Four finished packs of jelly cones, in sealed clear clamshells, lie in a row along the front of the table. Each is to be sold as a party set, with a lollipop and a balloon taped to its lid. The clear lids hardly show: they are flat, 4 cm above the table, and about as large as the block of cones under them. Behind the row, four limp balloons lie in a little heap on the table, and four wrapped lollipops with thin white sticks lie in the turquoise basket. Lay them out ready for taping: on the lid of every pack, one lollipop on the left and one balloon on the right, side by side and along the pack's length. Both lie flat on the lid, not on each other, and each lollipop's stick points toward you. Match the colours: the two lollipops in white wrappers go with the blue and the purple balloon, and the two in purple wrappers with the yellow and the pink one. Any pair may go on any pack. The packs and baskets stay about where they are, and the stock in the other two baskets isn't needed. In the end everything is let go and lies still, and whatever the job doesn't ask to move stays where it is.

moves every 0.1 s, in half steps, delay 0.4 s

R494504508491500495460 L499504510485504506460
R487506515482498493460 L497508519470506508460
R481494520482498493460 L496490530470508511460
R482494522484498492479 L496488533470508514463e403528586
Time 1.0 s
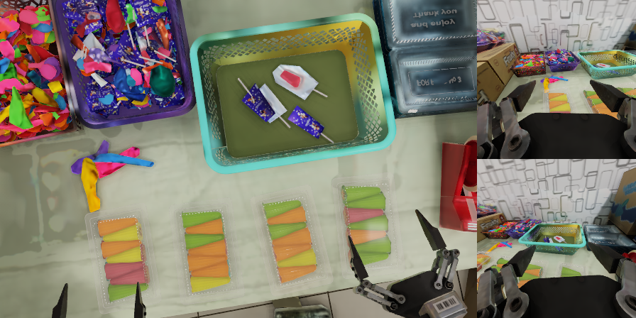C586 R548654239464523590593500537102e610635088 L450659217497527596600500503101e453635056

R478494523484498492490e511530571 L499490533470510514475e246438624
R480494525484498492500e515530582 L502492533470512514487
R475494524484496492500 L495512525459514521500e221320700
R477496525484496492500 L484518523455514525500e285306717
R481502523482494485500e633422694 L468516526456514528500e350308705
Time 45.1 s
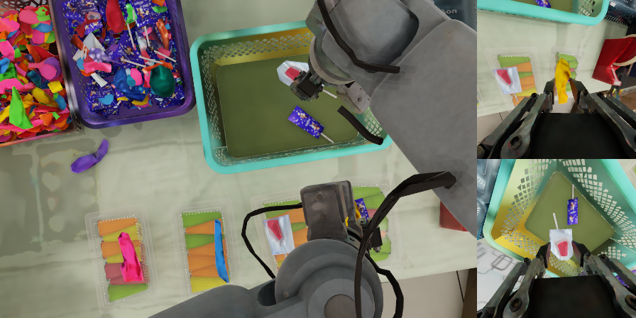C586 R526677294493599509438503421043e563554218 L545672236532594514593466516028e438602188

L528530500
L524524499
L517520501498498499490
L509512502
L504514501
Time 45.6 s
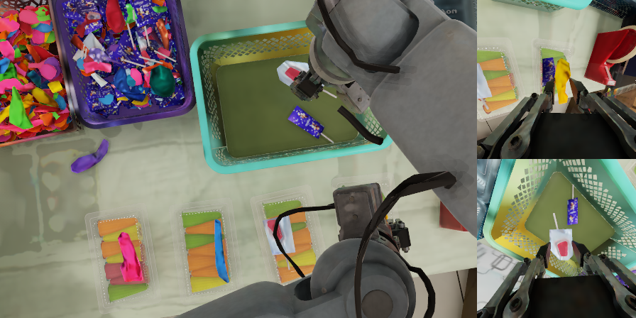C586 R526677294493599509438503421043e563554218 L556676235535593513592463516028e446608189

L506516502e508516494
L507518501e509518492
L506514499
L506514502
L506510502
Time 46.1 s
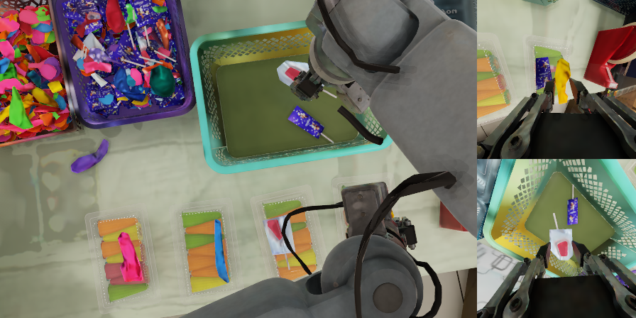C586 R526677294493599509438503421043e563554218 L559680236535593513591463516028e450609189

L504508498
L501504498
hold
hold
hold
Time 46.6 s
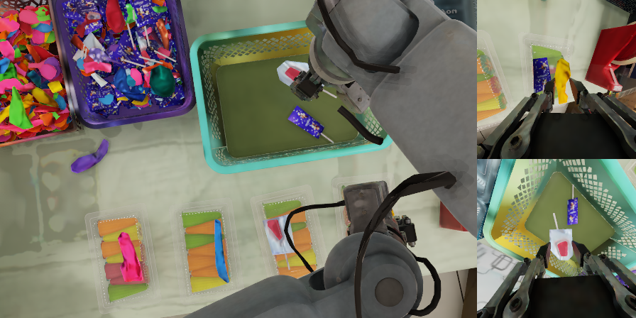C586 R526677294493599509438503421043e563554218 L560683236535593513591463517028e451612188

L501502498500502500514
L500500500500502500510
L500500500500500500508
hold
hold
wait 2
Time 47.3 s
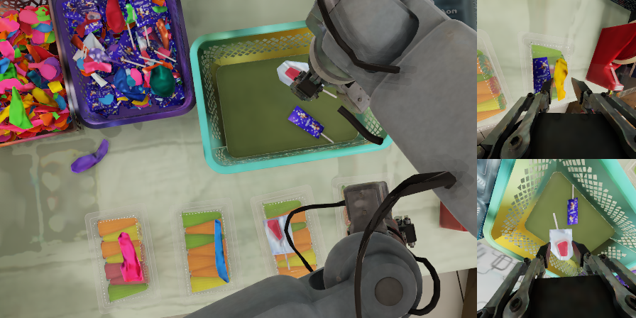C586 R526677294493599509438503421043e563554218 L560683236535593513591463516037e451612188

L494484498
L488468495
L461464504503504500500
L438468508507510501500
L444480508506510502500
L451484506507510501500
L441490508507512501500
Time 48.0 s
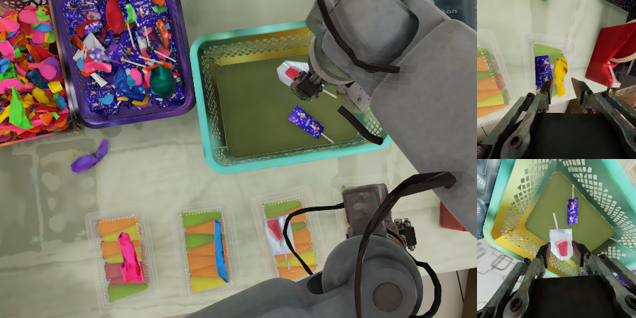C586 R526677294493599509438503421043e563554218 L558680235535593513592463515037e449611188

L423494514507512504500
L455494510506508502500
L457496508504508501500e467494486
L442498507506514502500
L422500516507512504500
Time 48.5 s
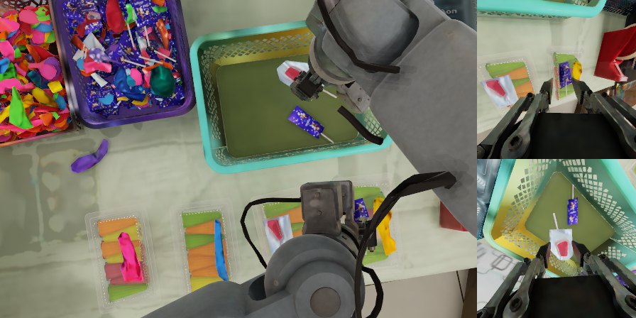C586 R526677294493599509438503421043e563554218 L543677237535592514593464504037e436607185

L457496508504508501500
R492486488500506500490 L457498508504508501500
R486472476500512500490 L443498509507512501500e455460486
R482464469500514500490 L420500514509512505500e444448482
R489478478500508500490 L448498509506508505500
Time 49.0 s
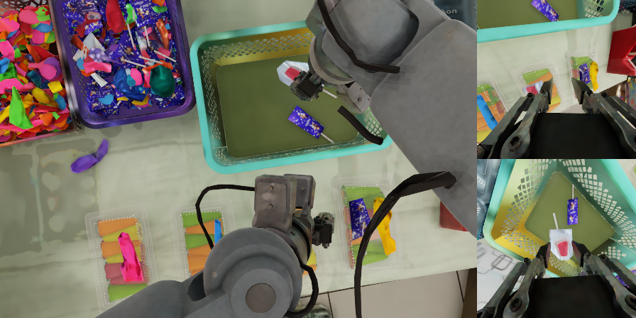C586 R526677294493599509438503421043e563553218 L528676239535592516594466493037e424604180

R484488466498508499490 L455498507503508503500
R474494450498516499490 L442498507506514502500e463460485
R465492439500516497490 L420500514509512505500e455430486
R479496459501508498490 L448500509505508504500
R475498458500508500490e511486496 L450500507505508504500
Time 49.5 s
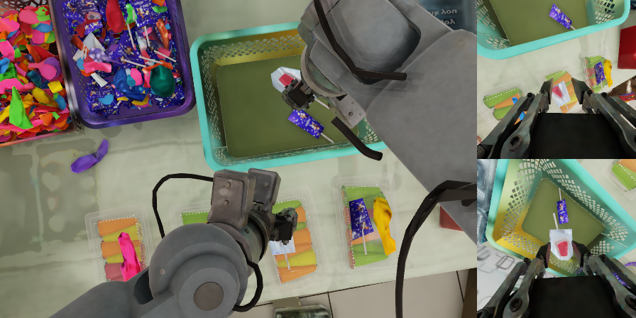C586 R523672288493599510431502428043e564546216 L516676241535592517593468482037e415597177

R470498449500516500490e513488497 L438498508507512504500e477422494
R456498434499516502490 L418500515508514506500e475406492
R472498459499508502490 L444498511505508507500
R474498460498508499490e510498501 L443500509503506505500
R469498453500516500490e516502503 L438500508506514502500e484456484
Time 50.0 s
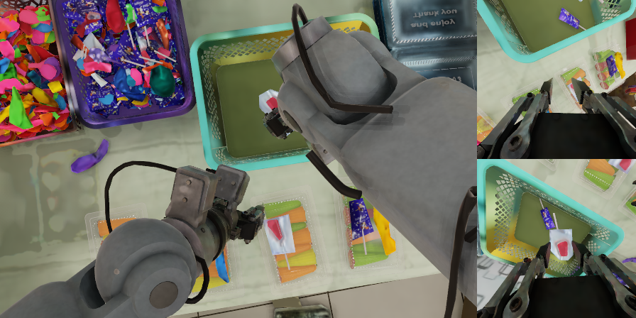C586 R516671277496599511422504438043e563539214 L502676243536592518591470471037e408586174

R451502433497516503490 L418500515507512504500e483450480
R473502454499508502490 L444500511505506504500
R475498461500508500490e518512507 L447500511505506504500
R470498452501516498490e525520510 L439498511507514504500e490468487
R453502432497516503490 L419498516509512505500e490460484
